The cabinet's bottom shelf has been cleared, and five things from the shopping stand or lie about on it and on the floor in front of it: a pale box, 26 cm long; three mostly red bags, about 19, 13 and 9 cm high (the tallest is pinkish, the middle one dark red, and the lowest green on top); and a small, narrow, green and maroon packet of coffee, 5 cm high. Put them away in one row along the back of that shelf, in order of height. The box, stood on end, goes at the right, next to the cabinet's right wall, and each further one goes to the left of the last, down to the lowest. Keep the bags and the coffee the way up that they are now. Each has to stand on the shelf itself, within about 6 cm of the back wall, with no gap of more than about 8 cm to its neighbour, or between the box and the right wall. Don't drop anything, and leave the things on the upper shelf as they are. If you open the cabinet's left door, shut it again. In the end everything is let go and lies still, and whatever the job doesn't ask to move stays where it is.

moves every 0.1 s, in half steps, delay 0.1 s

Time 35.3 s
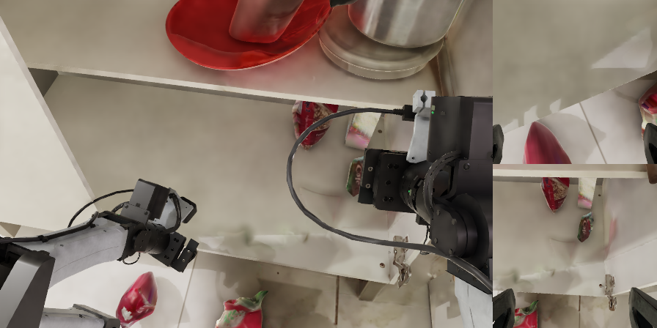C554 R550608329507569572600497493081 L456704341519592535588501452098

L430530449489498518500
L430532449487498518500
L428536450487498518500
L429536451487498518500
L433536451485500519500
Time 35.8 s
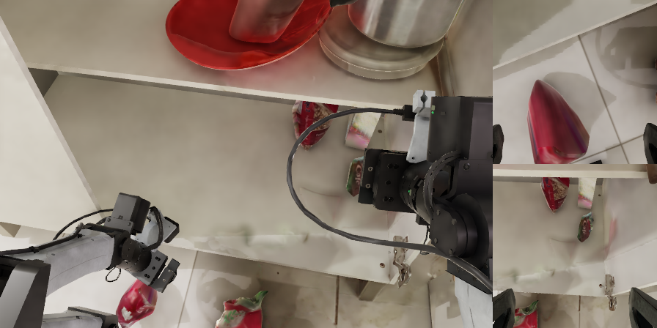C554 R550608329507569572600497493081 L445710331511597524588501453098

L437532454485502519500
L442530457487502518500
L448528460489502516500
L455522465491500516500
L460520470490498514500
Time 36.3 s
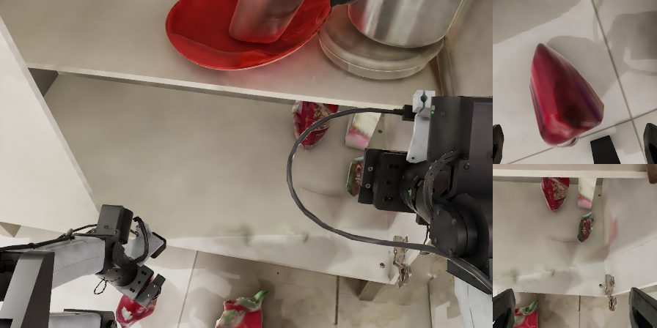C554 R550608329507569572600497493081 L437715324506599515588502452098

L465516476492494512500
L467516475492492510500
L468514477493490509500
L470514477493490509500
L470514477493492509500
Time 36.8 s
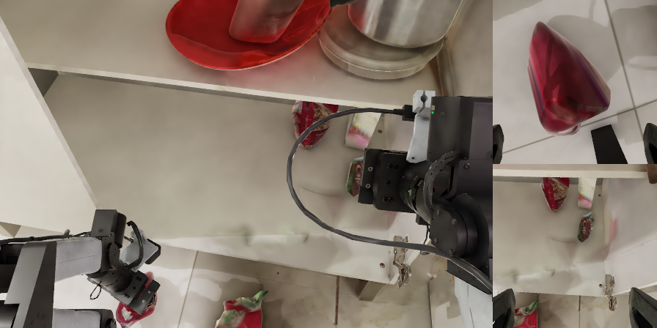C554 R550608329507569572600497493081 L434717320504599510589501455098

L472512480495492509500
L477508486497494509500
L480506491499496508500
L480504491499496508500
L480504491499496508500
L483504493499498508500
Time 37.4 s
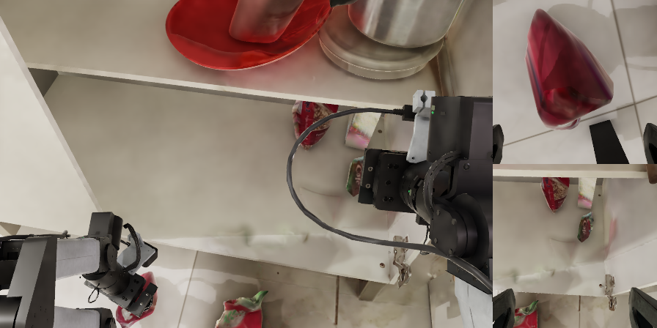C554 R550608329507569572600497493081 L433718318503600507590501457098

L485504495501498506500
L489502498
L494500499
hold
L501498504
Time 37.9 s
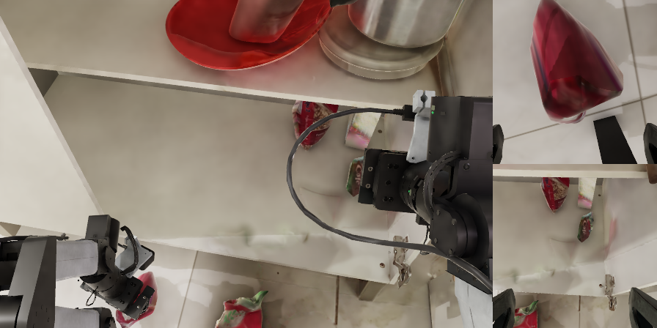C554 R550608329507569572600497493081 L431719317500600507591503458098

hold
hold
hold
L506520511504504497500
L510540521508508497500
L513562506499506496500
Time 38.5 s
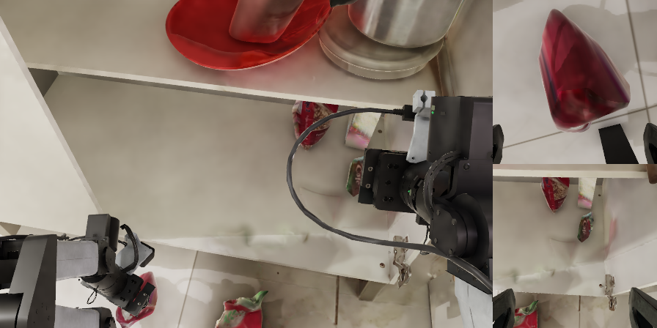C554 R550608329507569572600497493081 L430720321499599513591506458098

L514568489491506495500
L515550483489504494500
L507542483490502500500
L503538491
L503538491494502501500
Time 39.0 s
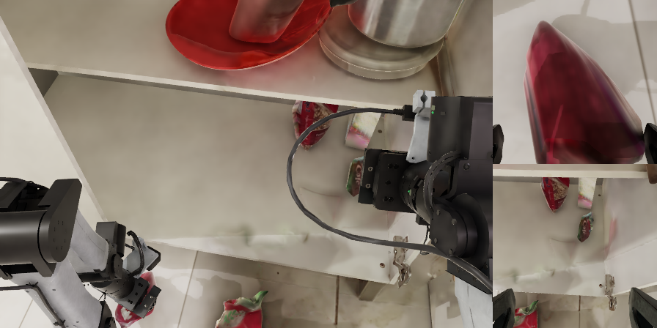C554 R550608329507569572600497493081 L432731322503599513590503456098

L502534489494500501500
L504522489
L504518489494500501500
L505518491
L505522491
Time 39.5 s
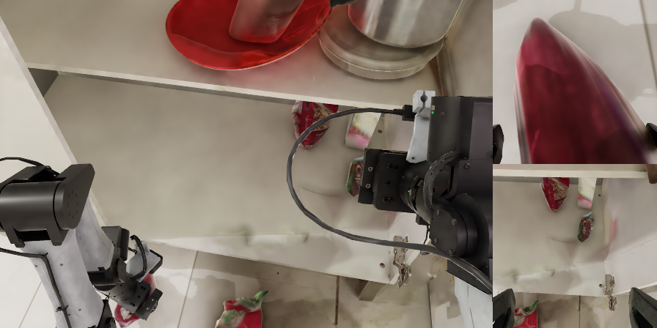C554 R550608329507569572600497493081 L432735323502599513590504456098

L505524491
L505522493
L505516495
L504510497
L504508499
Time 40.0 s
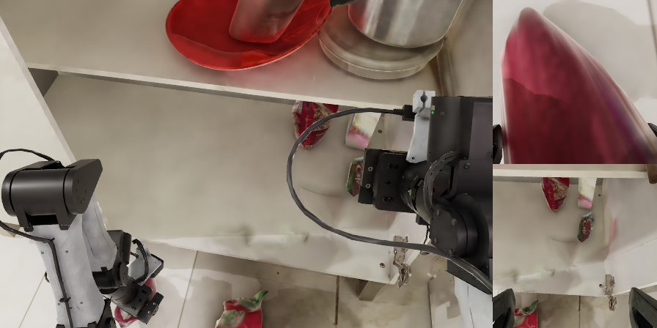C554 R550608329507569572600497493081 L432738321501599512590504456098

L504506501
L504506499
L504506499
L502504502
L501502506
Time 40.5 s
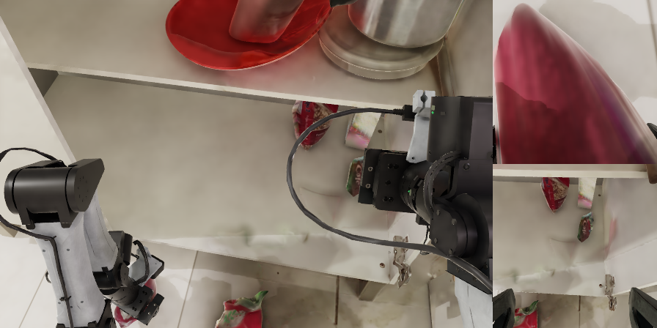C554 R550608329507569572600497493081 L432739321501599511590503456098

L501502506
hold
hold
hold
hold
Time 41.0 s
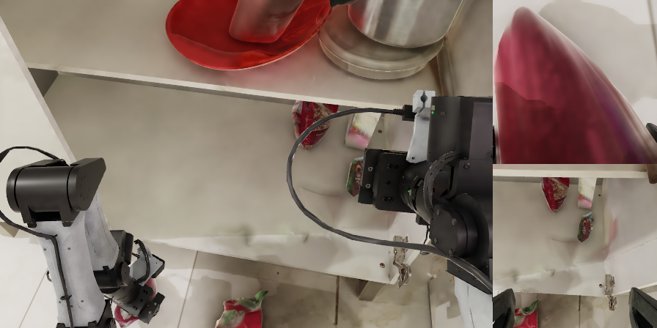C554 R550608329507569572600497493081 L432739321502599511590503456098

L500500500500500500460
L500500502500500500460
L500500500500500500460
L500498500500500500460
L500500500500500500460
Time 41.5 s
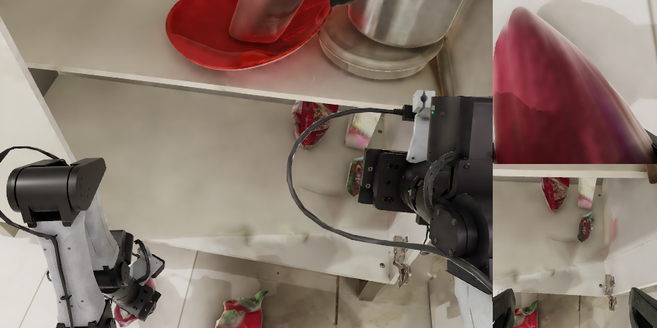C554 R550608329507569572600497493081 L432739321502599511590503456077

L500500500500500500460
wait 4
L498476500
L498452500500498500490
L503428506502494502490
L506418511505490503490
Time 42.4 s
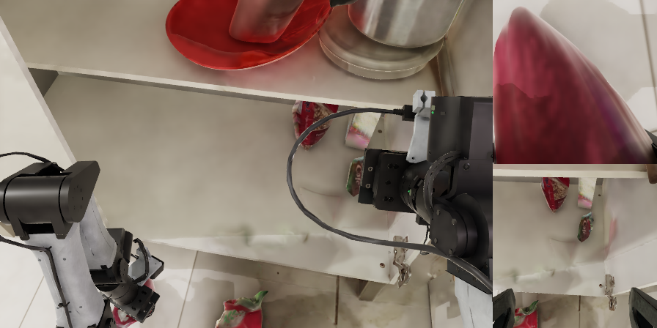C554 R550608329507569572600497493081 L432735319501600506590501456077

L512418508502490502490
L514418512502490502490
L516416524506490501490
L519414525506490501490
L521414525508490501490
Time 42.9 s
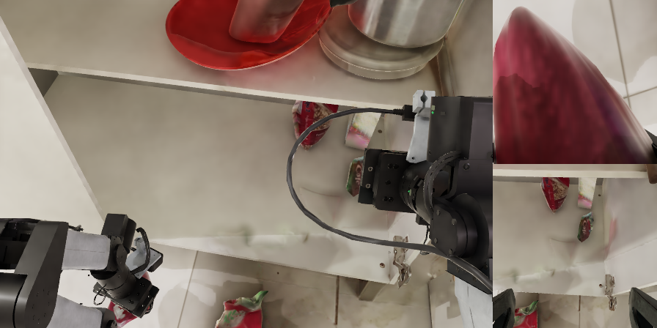C554 R550608329507569572600497493081 L435718316500600499591500459077

L523414526508490501490
L524414530510490500490
L525412536510490498490
L528414544512492498490
L531416551512492498490
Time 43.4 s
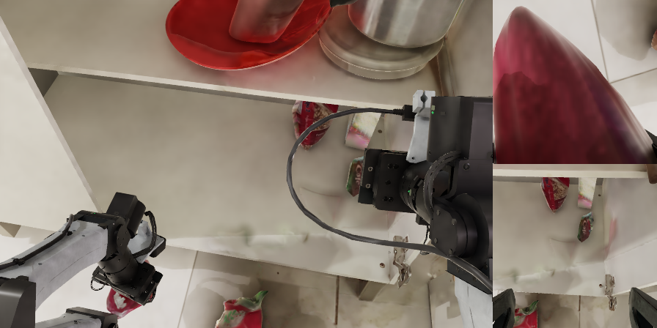C554 R550608329507569572600497493081 L440702317499600497592500462077

L535424561512494498490
L536432567512494498490
L537446571510494498490
L535454573510494500490
L536462577510494500490
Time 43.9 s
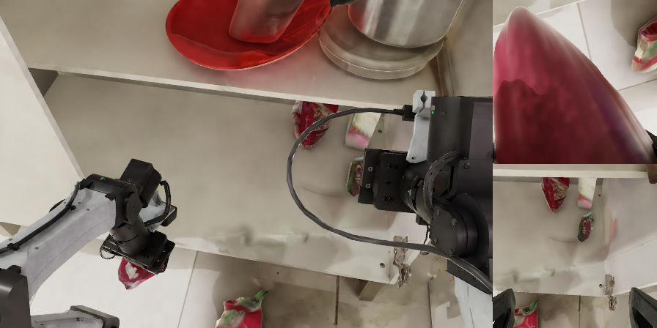C554 R550608329507569572600497493081 L447689328500600502593501463077

L536468579508494501490
L536474581508494499490
L537478583510494498490
L537482585510494498490
L538484589512496498490
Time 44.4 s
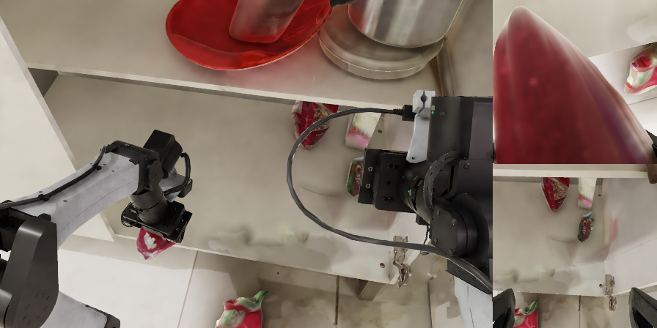C554 R550608329507569572600497493081 L454686342499600503594502465077

L536488589512496498490
L535492585512496498490
L532496580512498498490
L531500576512498498490
L525506565510498498490
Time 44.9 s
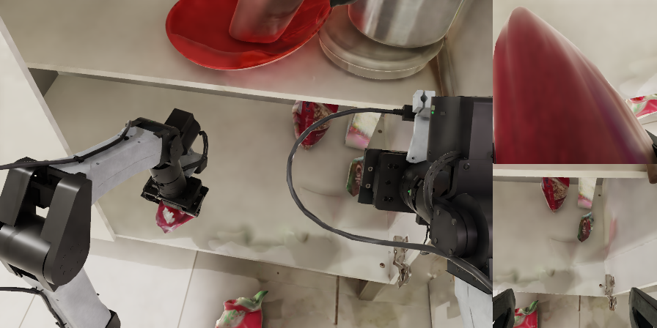C554 R550608329507569572600497493081 L461688357500600506594502467077

L522510555510498498490
L513504540508498499490
L509506529508500499490
L506506523508500499490
L505510519508500499490
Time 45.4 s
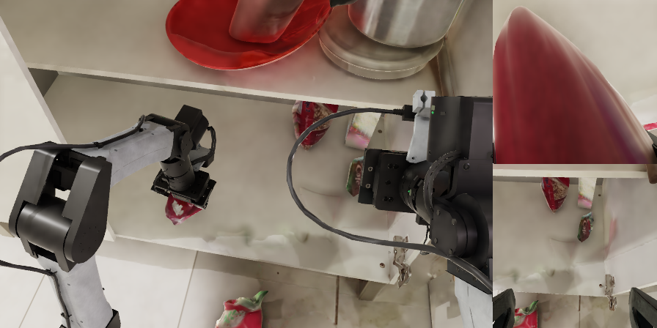C554 R550608329507569572600497493081 L464692364500600508595502468077

L502512510
L499516504
L496520499
L495524495
L495524495
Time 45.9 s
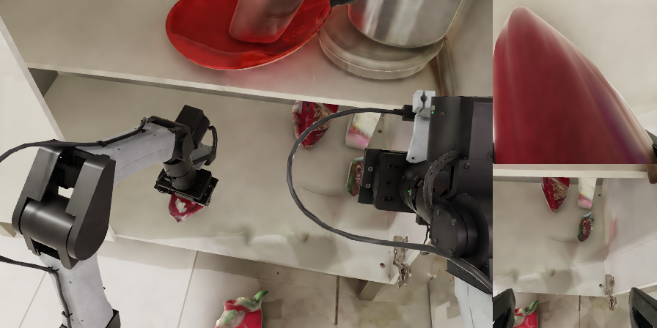C554 R550608329507569572600497493081 L465694366502599512595502468077

L495518497
L495512497
L495508497
L495506497
L495506497
L495506497
L495506497
L495506497
L495506497
L495506497
L495506497498500502522
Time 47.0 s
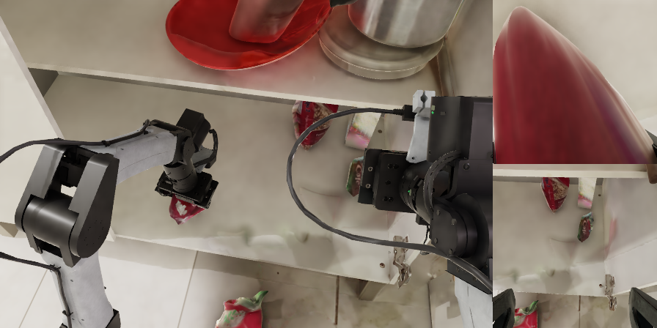C554 R550608329507569572600497493081 L465696366501599511595503468077

L495506497498500502522
L495506497498500502519
L497504496
hold
hold
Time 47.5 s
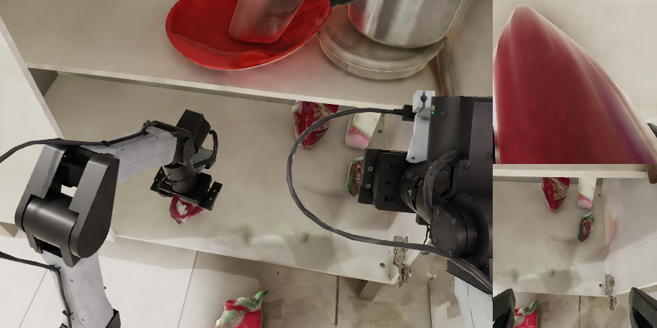C554 R550608329507569572600497493081 L465696366500599512595504468098

L500502500511500494500
L502500502527500489500
L500492498536500486500
L502476500544500482500
L502476500544500482500
L502478498544500482500
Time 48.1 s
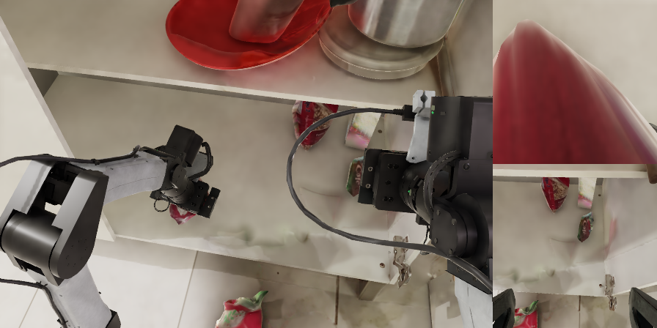C554 R550608329507569572600497493081 L465700367509594533595502468098

L502480498544500482500
L502480498544500482500
L502482498542500483500
L504482497542500483500
L503484495542500485500
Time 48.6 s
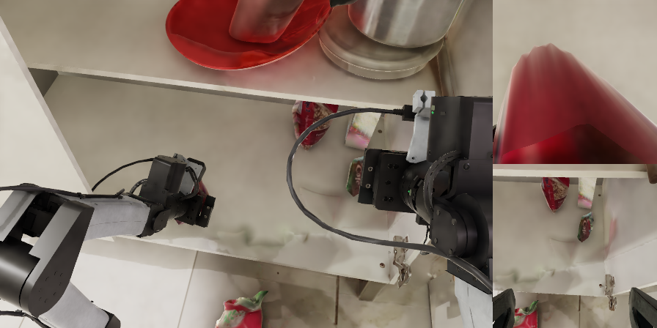C554 R550608329507569572600497493081 L465699367520575563595500469098

L503486493540500485500
L501492494532500486500
L499504492525500490500
L499512492510500496500
L499510492
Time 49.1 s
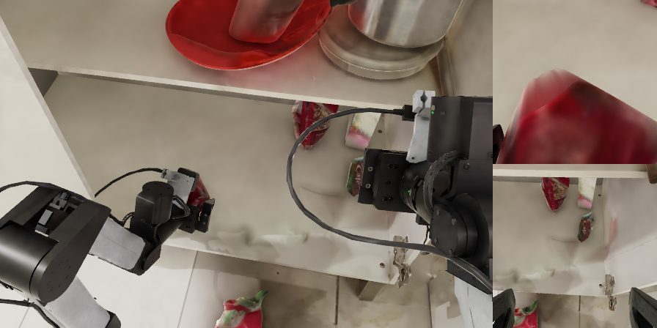C554 R550608329507569572600497493081 L466698368527552581595499469098

hold
L504496499
L504496499
L504496499
L502496500
L502496502
